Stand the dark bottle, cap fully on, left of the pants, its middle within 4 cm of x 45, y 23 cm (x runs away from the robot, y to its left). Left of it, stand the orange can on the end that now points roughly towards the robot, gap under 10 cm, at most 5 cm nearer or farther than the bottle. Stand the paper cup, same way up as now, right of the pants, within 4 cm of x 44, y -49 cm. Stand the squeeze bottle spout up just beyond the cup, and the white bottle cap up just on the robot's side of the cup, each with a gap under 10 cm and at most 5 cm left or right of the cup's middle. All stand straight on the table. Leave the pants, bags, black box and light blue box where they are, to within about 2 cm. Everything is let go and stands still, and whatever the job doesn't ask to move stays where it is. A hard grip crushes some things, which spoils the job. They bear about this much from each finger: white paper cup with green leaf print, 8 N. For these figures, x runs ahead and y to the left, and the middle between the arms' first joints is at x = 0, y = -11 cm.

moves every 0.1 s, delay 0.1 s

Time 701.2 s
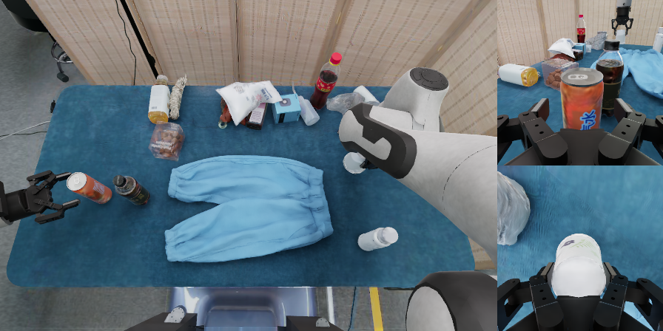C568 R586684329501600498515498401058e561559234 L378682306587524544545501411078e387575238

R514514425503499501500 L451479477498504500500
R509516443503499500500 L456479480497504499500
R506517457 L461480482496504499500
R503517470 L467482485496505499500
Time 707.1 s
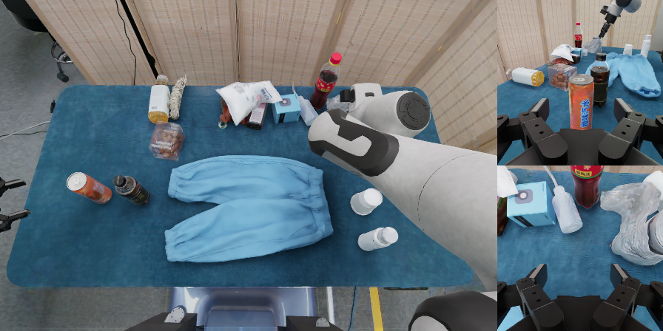C568 R566678354489590542599506512077e561559235 L358670297588524541542500409078e380577232

R482536556508474497500
R488527544506484500500
R493519531504492501500
R498511520502496501500
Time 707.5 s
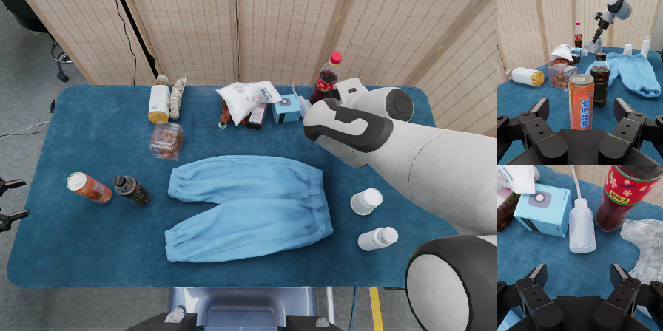C568 R561686366482588544593500537077e566568246 L358670297588524541542500409078e380577232

R499506513
R500504509
R499504508
R500506506
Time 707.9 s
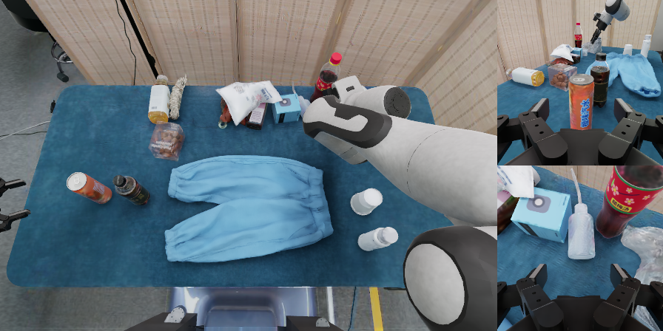C568 R560687369481587545592500539077e568570248 L358670297588524541542500409078e380577232

R500507505
R501506504
R501503502
hold
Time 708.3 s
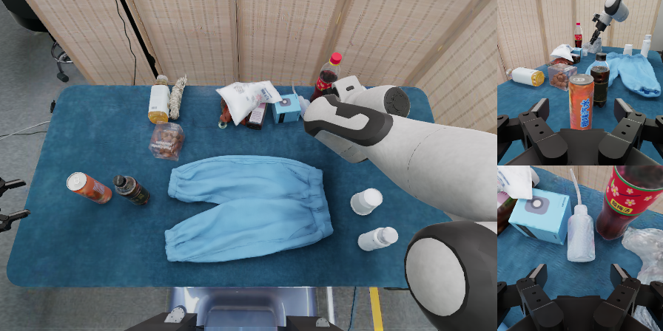C568 R561688370480587545592501539077e569571249 L358670297588524541542500409078e380577232

hold
R499497499
R499498498
R500498498
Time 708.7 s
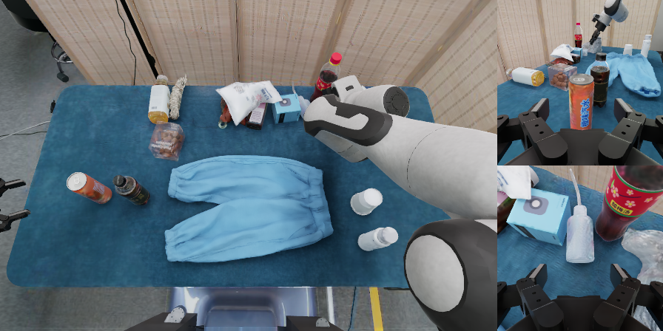C568 R561689371480587545592500540077e569572250 L358670297588524541542500409078e380577232

R500499497
R500499497
R500499497
R500499497
R500499497
R500499497
R500499497
R500499497
R500499497
R500499497
R500499498
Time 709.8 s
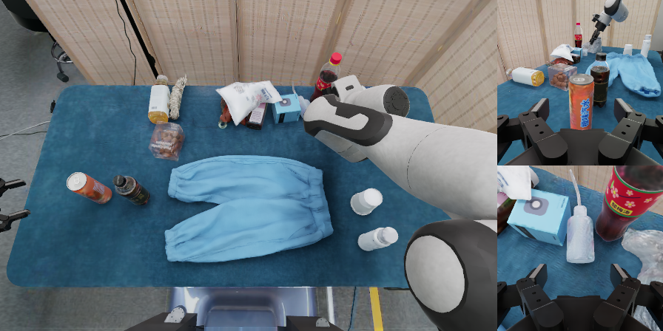C568 R560688370480587545592501540077e569572250 L358670297588524541542500409078e380577232

hold
hold
hold
hold
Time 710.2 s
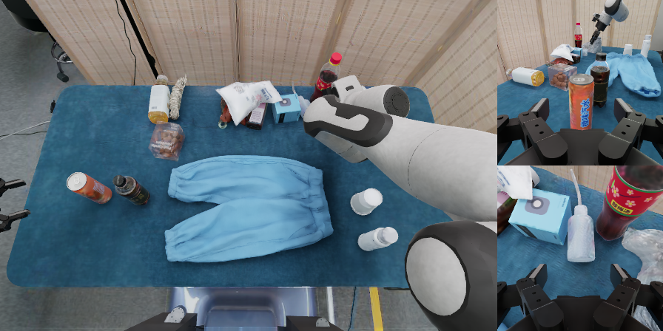C568 R560688370480587545592500540077e569572250 L358670297588524541542500409078e380577232

hold
R499516508500500500492
R497531516500500500492
R494547524500500500493
R491558533
R491556538
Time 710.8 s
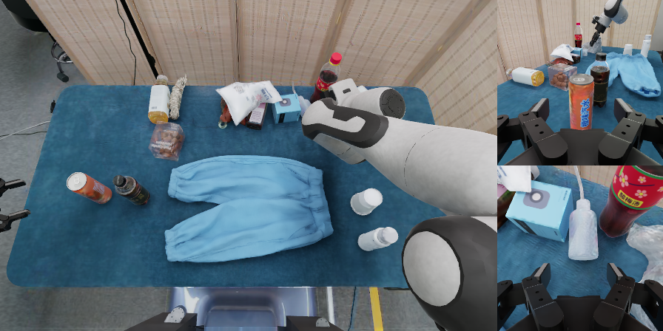C568 R559693370480588543591501540069e569574252 L358670297588524541542500409078e380577232

R492550538503501500500
R495533532503501500500
R499519525503501500500
R501508520503501500500
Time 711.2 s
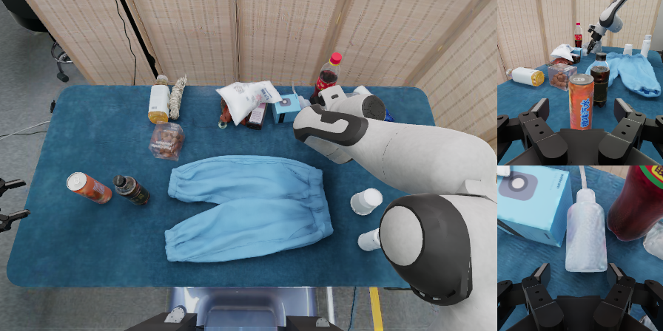C568 R557706376479588543591502541069e569584260 L358670297588524541542500409078e380577232

R502502516503501499500
R501502513503501499500
R501504511
R500505509
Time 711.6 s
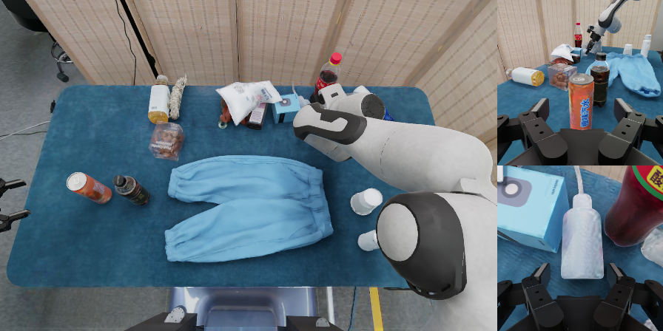C568 R557706378479587544592501540069e569586261 L358670297588524541542500409078e380577232

R500506507
R500506505
R500503503
hold
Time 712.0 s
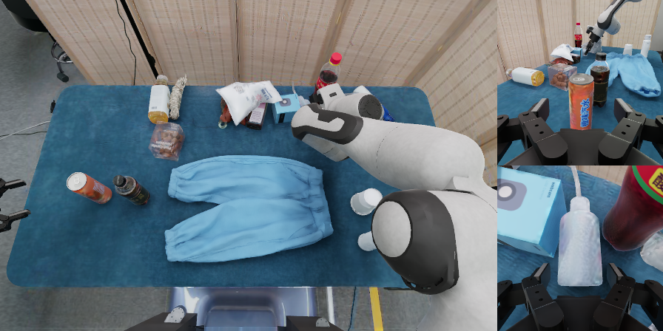C568 R557708380480587546592500540069e569588262 L358670297588524541542500409078e380577232

R501498500
R500497499
R500497498
R500498498
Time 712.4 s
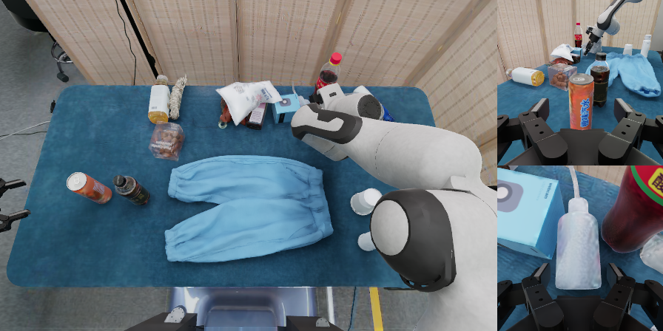C568 R557708381480587546592500540069e569589263 L358670297588524541542500409078e380577232

R500498498
R500498498
R500498498
R500498498
R500498498
R500498498
R500499497
R500499497
R500500497
R500500497
R500501497
R500500497499500501460
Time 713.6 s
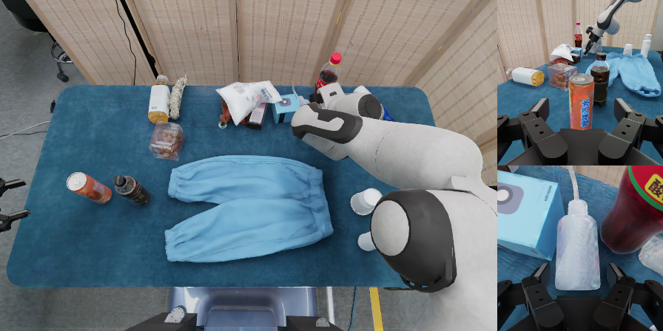C568 R557708381480586546592500540069e569589263 L358670297588524541542500409078e380577232

R500500497499500501460
R500500498499500500460
R500500499500500500460
R500500499500500500460
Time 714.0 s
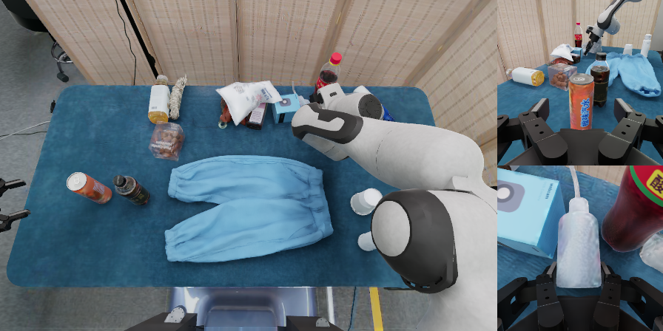C568 R557708380480587545592500540047e569588262 L358670297588524541542500409078e380577232

R500500500500500500460
R500500501500500500460
hold
R505496490
R510491478
R517485459
